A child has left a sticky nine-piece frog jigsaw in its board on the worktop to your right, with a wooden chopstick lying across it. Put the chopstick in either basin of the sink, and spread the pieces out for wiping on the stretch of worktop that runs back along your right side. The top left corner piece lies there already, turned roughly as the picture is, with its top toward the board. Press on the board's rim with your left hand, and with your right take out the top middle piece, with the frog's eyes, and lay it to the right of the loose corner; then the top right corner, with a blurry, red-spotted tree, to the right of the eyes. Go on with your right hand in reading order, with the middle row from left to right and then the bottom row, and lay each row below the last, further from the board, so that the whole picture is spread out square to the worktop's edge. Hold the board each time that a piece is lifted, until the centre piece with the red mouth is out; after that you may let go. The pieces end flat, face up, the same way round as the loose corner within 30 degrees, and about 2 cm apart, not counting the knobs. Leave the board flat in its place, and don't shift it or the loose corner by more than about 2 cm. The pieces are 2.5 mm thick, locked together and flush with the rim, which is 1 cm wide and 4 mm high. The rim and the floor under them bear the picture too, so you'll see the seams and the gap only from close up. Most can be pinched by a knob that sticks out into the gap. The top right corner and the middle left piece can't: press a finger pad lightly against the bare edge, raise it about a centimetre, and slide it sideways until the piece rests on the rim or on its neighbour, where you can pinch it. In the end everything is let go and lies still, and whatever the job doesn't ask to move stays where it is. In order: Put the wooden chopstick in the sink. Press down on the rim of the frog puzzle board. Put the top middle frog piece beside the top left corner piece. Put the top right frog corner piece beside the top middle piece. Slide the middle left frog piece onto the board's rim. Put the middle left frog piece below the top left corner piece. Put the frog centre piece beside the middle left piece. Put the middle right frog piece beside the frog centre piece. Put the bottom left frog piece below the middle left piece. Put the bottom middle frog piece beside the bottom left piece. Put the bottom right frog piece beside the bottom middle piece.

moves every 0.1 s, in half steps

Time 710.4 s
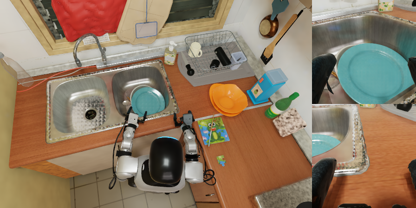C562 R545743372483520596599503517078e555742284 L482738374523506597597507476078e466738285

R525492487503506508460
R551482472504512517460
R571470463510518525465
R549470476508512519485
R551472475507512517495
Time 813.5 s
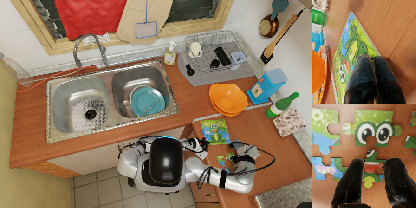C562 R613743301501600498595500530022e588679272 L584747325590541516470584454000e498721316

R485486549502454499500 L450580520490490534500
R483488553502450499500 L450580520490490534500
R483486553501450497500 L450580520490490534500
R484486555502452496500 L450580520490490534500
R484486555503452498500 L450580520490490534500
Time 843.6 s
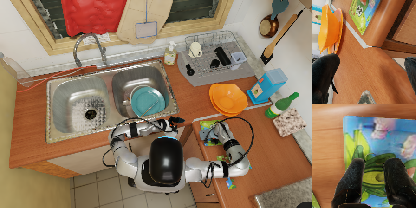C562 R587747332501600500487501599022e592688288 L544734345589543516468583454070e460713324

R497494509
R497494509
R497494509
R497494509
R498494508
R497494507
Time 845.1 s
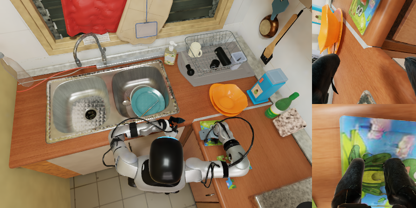C562 R587747332501600502484498599022e592688287 L544734345589543516468583454070e460713324

R503512493
R501510494
R501506494
R501506494
R501506494
R501506494
R501504497
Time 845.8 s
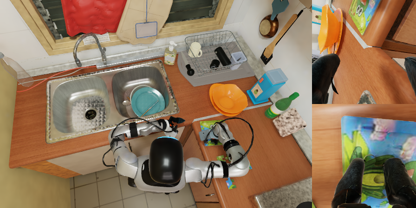C562 R587748332501600502484499599022e592688287 L544734345589543516468583454070e460713324

hold
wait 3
R500500500500500500495
R500500500500500500495
R500500500500500500489
R500500500500500500490
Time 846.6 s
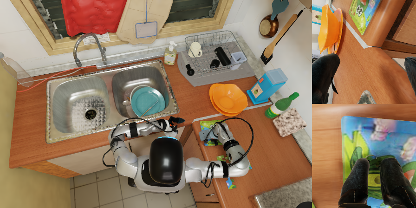C562 R587748332501600501484499599014e592688287 L544734345589543516468583454070e460713324

R500500500500500500492
R500500500500500500493
R500500500500500500495
R500500500500500500495
R500494500500500500504
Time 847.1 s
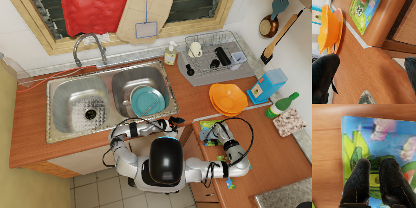C562 R587748332501600501484499599012e592688287 L544734345589543516468583454070e460713324

R500488500
R500474500
R499458503
R499466503
R496482501
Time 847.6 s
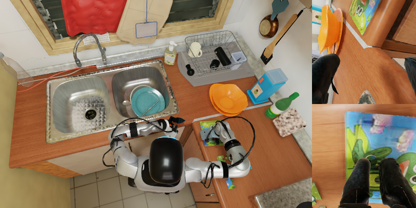C562 R588744332502600501484499599012e592687286 L544734345589543516468583454070e460713324

R496492501
R497494502
R498494504
R498494504
R499496503
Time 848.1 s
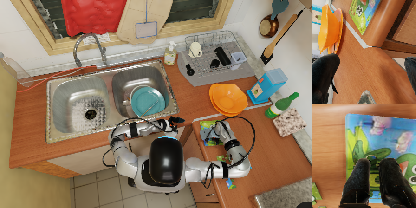C562 R587743332501600501484499599012e592686286 L544734345589543516468583454070e460713324

hold
hold
hold
R513496474494498502500
R526496446488496504500
R531496429485496506500
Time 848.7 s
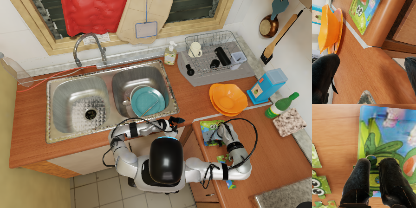C562 R591741327501600498484502599012e591684283 L544734345589543516468583454070e460713324

R528500425481494508500
R528500425481494508500
R526502426481494508500
R530502423481496508500
R532500419481496508500
